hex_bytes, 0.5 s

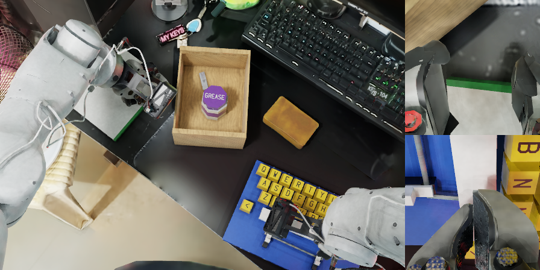R 238 1006 62, 0 100 0, 41 0 91, 0. L -96 1034 369, 56 83 -3, -58 37 -73, 35. Camera 1079, 0 97 26, 100 0 0

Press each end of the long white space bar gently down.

6CA809824800800800FFF800800800800800800B3D
